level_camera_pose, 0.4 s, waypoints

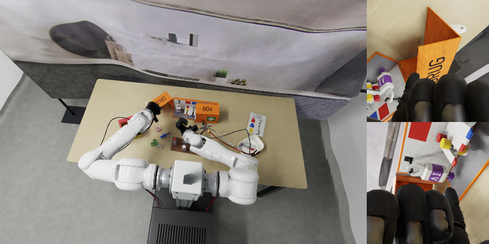R 42 1285 671, 47 52 71, 79 10 -60, 65, tips -65 -123 188, -47 -206 192, -25 -129 97, -21 -133 86, 2 -125 79. L -173 1208 677, 2 100 7, 15 -7 99, 67, tips -62 106 201, -36 189 202, -20 121 109, -9 124 99, 0 122 84. Camera 1372, 1 89 46, 100 -1 0
R510821418547552571579510440065t500500500i500500500m500500500r500500500l500500500 L457802419502600507515493599067t500500500i500500500m500500500r500500500l500500500

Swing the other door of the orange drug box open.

R527820405545578543550518416068 L457802419502600507515493599068t501500500
